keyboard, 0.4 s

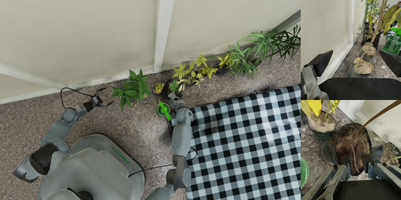R 170 1319 184, -9 77 63, 62 -45 64, 22. L -276 1195 147, 82 23 53, 54 0 -84, 101. Camera 1441, -1 100 9, 100 1 0

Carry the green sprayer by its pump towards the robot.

R> d2 r14 s8 z3
